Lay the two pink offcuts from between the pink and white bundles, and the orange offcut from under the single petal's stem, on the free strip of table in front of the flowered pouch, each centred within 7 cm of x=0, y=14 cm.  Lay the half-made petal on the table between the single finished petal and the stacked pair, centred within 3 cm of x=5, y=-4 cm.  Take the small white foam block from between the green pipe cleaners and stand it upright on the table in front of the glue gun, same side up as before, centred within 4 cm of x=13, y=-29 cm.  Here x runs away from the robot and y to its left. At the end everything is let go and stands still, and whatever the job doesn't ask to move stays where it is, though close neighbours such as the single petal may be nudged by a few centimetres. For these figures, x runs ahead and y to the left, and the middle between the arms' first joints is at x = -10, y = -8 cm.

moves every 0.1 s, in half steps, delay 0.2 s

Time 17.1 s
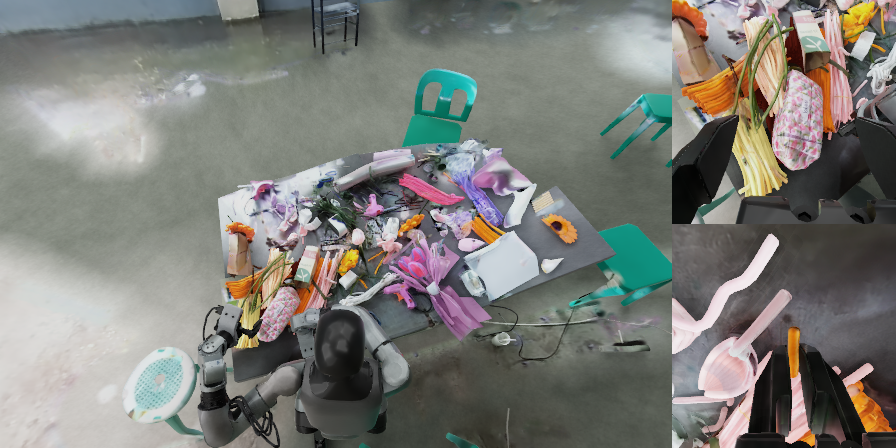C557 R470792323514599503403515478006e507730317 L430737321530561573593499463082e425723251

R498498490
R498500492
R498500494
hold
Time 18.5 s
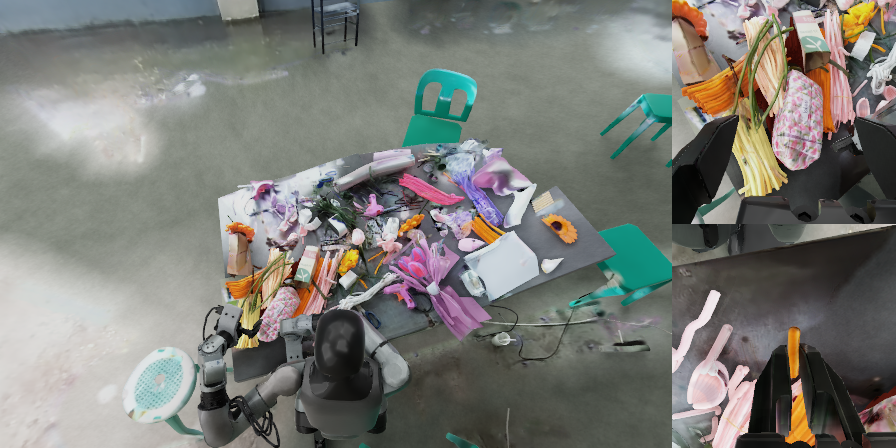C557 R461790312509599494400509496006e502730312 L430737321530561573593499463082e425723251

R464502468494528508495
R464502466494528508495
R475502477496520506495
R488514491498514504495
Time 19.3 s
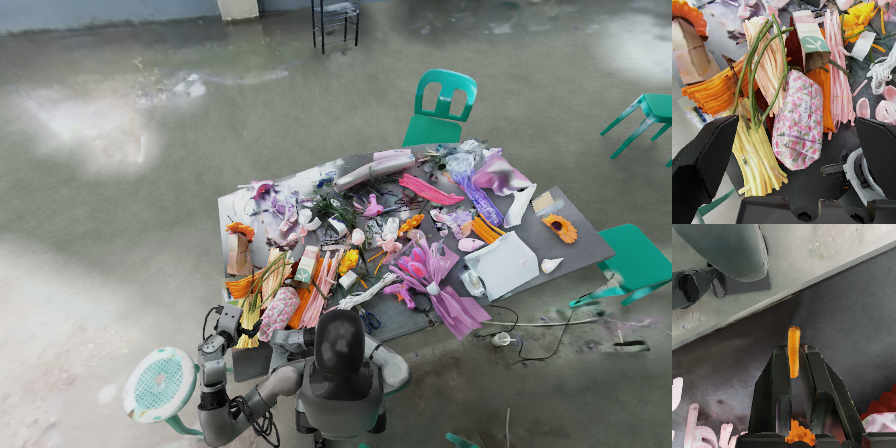C557 R452793303501599487402503519006e497734305 L430737321530561573593499463082e425723251

R498520500
R500520502502502500495
R498518502
R500514500
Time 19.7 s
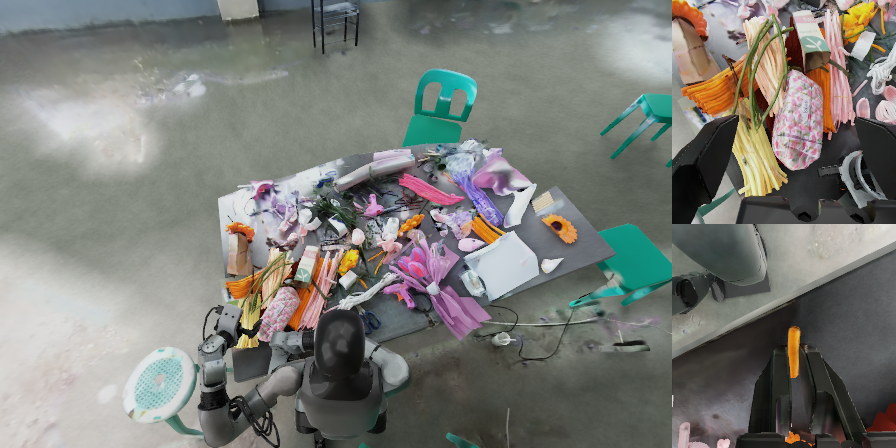C557 R452796302500599486402503522006e496736302 L430737321530561573593499463082e425723251

R500508502502498502514
R502504504504498500513
R502504504504498500510
R502504502
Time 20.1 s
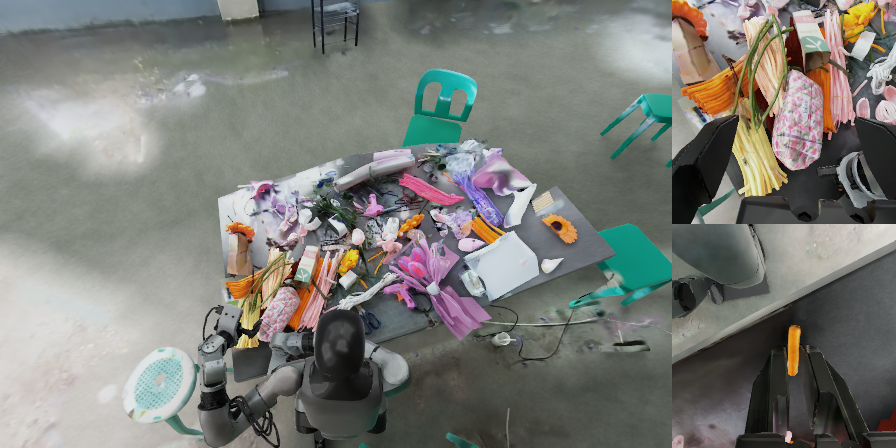C557 R451797303499599486403503522016e495736301 L430737321530561573593499463082e425723251

R502504502
R502502502
hold
hold
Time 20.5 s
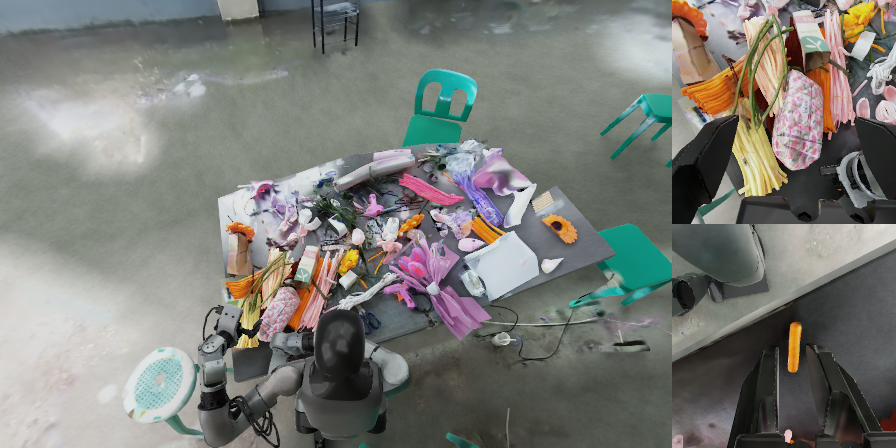C557 R452797302500599487402503521017e496736301 L430737321530561573593499463082e425723251

hold
hold
hold
hold
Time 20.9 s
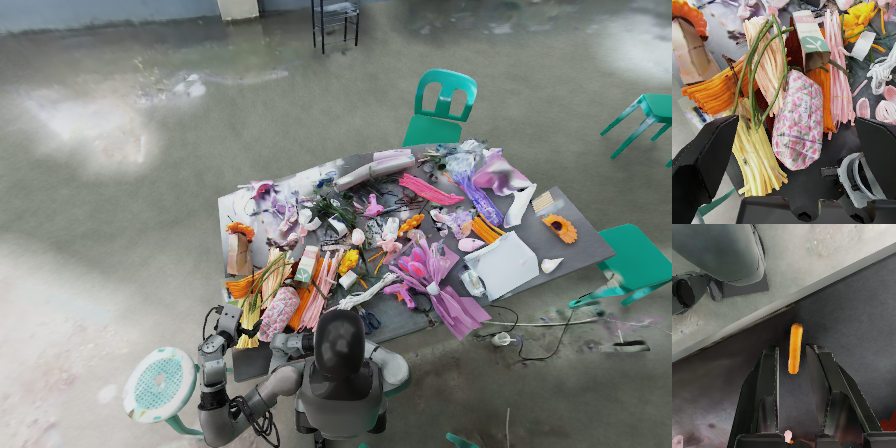C557 R452797302500599488402502521017e496736302 L430737321530561573593499463082e425723251

hold
R500468500
R500434500
R513422513498512500500
R523430515494524502500
R538454534494536502500
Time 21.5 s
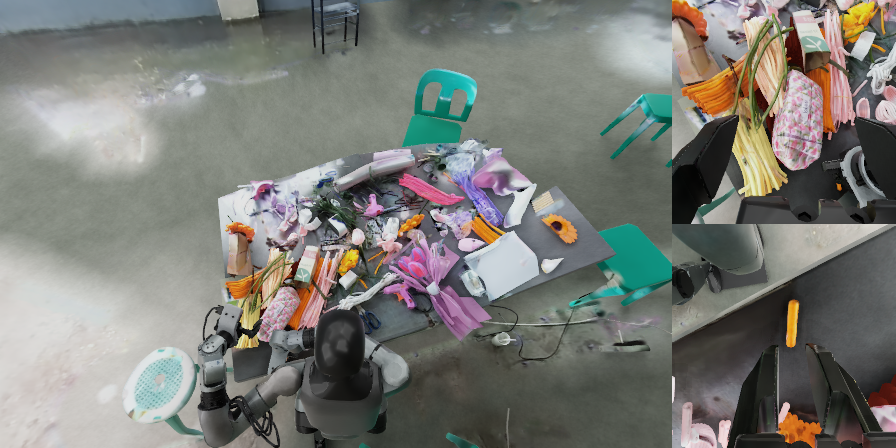C557 R453788307500600491403502525017e499731308 L430737321530561573593499463082e425723251

R542470538496538502500
R527486523496526500500
R525488527498528500500
R532484541500534502500
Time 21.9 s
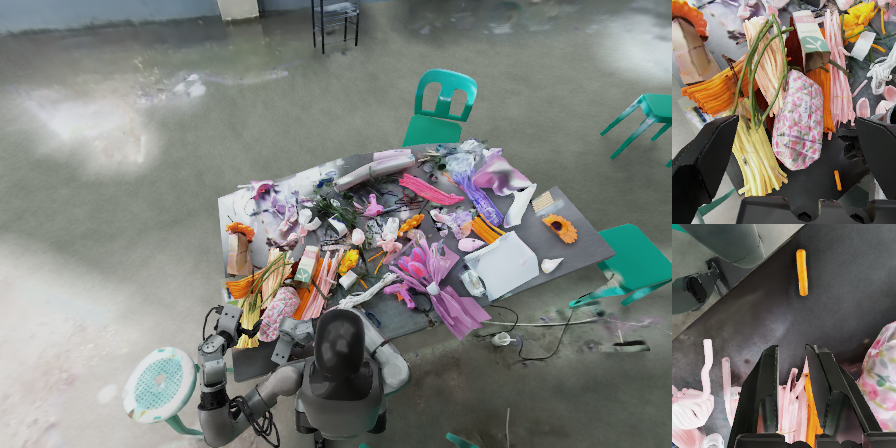C557 R460784314498600491410502543017e505728316 L430737321530561573593499463082e425723251

R526486535500528502500
R528488535500528502500
R532490541500530502500
R530490539500528502500
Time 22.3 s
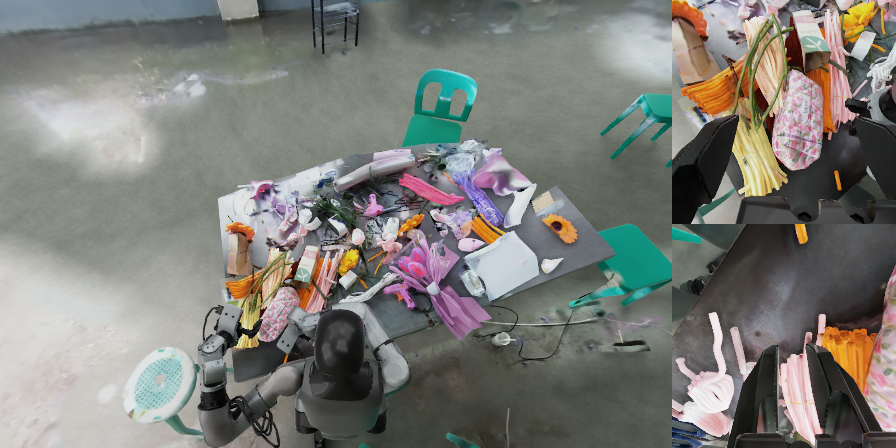C557 R466783320497600493417502556017e510727319 L430737321530561573593499463082e425723251

R532494539500526502500
R538498544502528502500
R540500548502530500500
R542502546504528500500
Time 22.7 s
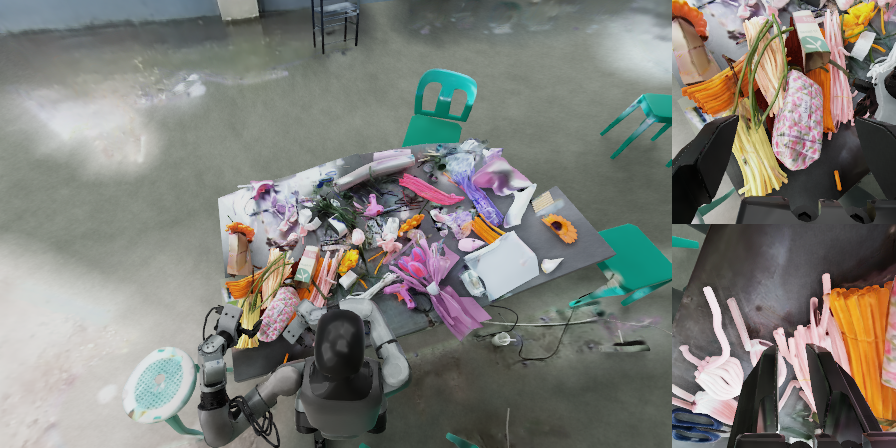C557 R474783330496600495432501573017e517727322 L430737321530561573593499463082e425723251

R544506548504526500500
R546506552504528500500
R526502533502518500500
R519500529502514500500
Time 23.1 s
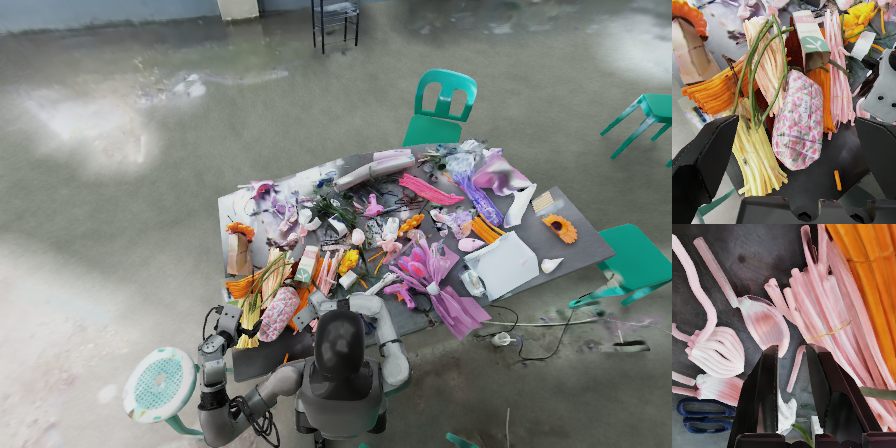C557 R482785337497600497443501582017e522728324 L430737321530561573593499463082e425723251

R521500529502514500500
R521500529502514500500
R515498523502512500500
R511496522502510500500
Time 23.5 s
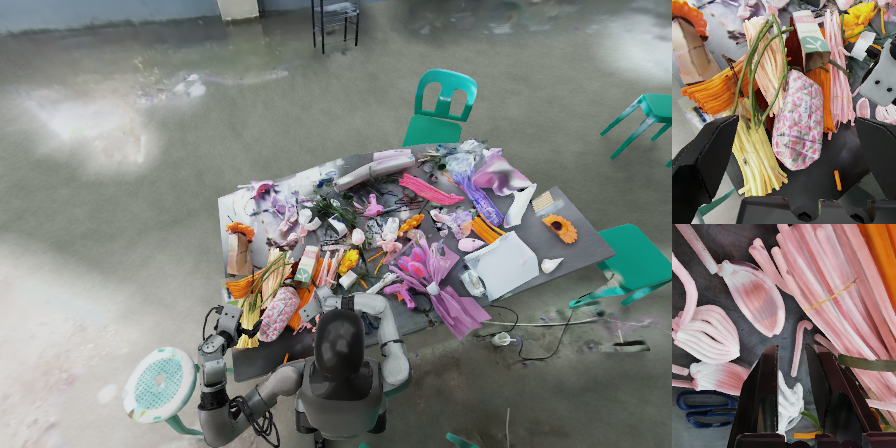C557 R487786341499600498450501587017e524729325 L430737321530561573593499463082e425723251

R511496520502508502500
R509496518502506502500
R509496516502506502500
R507496514502506502500
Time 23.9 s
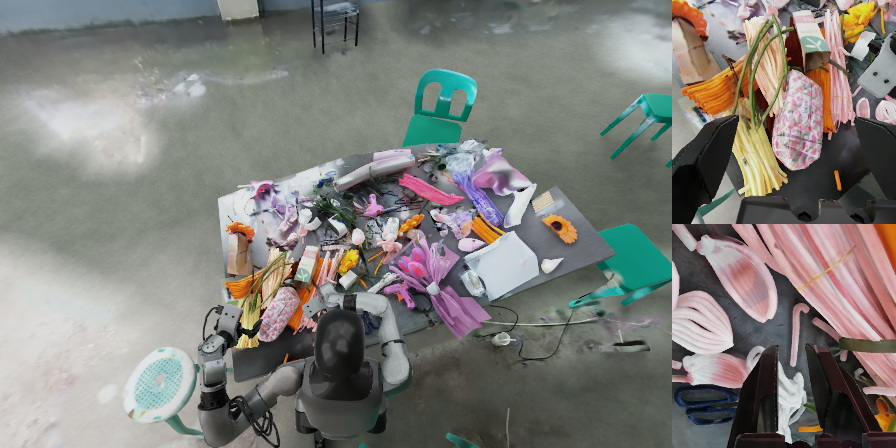C557 R489787343499600499455501589017e526729325 L430737321530561573593499463082e425723251

R507496516502506502500
R501494512
R498492508
R496492506
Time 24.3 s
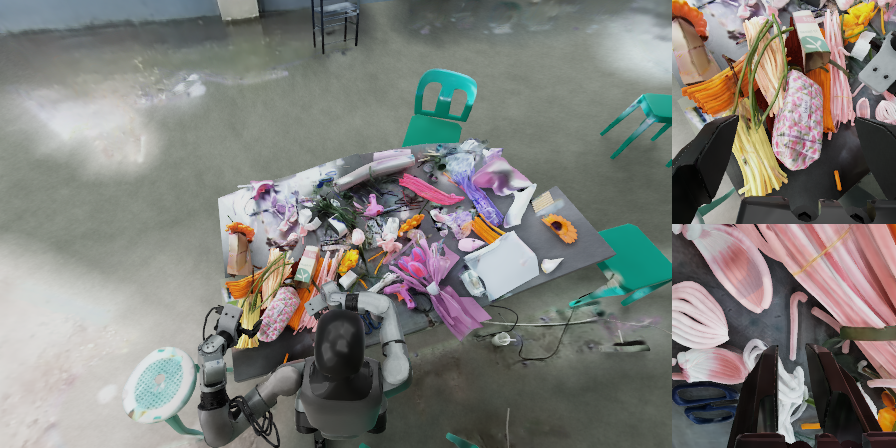C557 R491787345499600499457501590017e527729325 L430737321530561573593499463082e425723251

R496492504
R496492504
R494492504
R494492504
R494494502
R496496500
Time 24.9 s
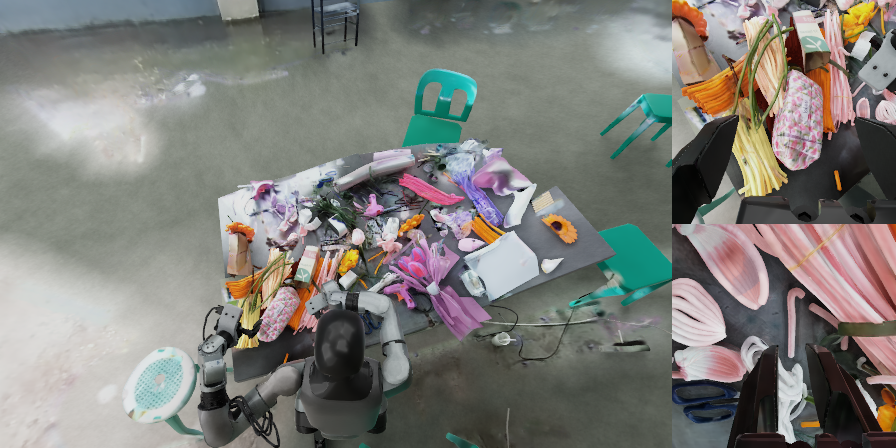C557 R491787346499600500458500591017e527729325 L430737321530561573593499463082e425723251

hold
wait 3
R500526502
R500552502500496500500
R500560502
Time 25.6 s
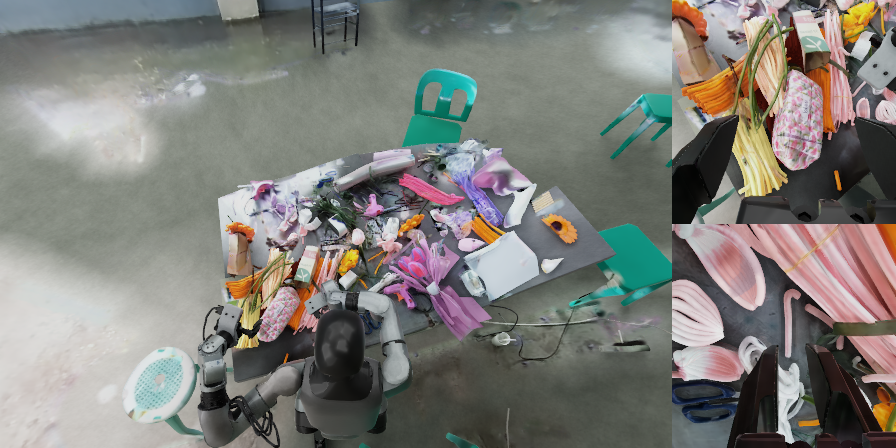C557 R490787346498600500458500591017e526730325 L430737321530561573593499463082e425723251

R502550506
R504536504
R504530504
R504520502
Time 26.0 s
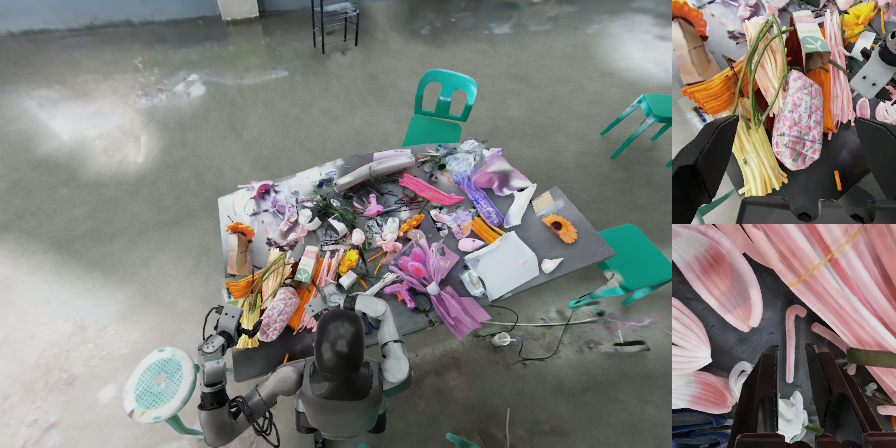C557 R490796346497600499457500590017e525734323 L430737321530561573593499463082e425723251

R502516500
R504510500502500498482
R504508500500500498482
R504506500500498498493
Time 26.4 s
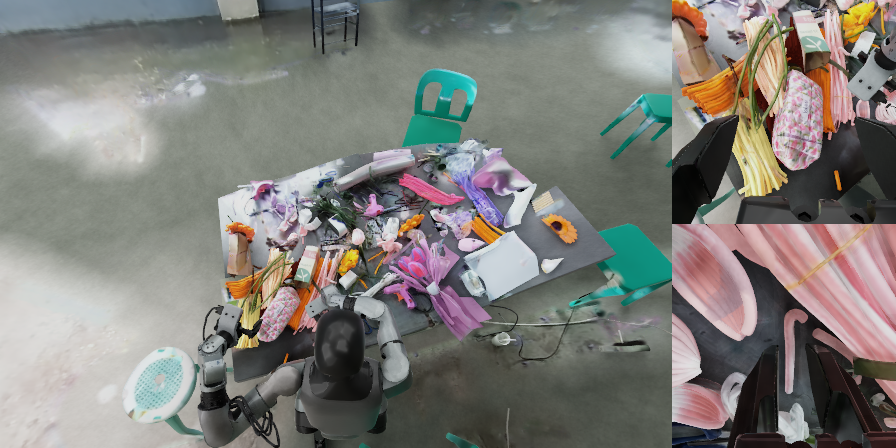C557 R490798346497600499457500590007e524736323 L430737321530561573593499463082e425723251

R504506498
R504506498
R504506498
R504502496
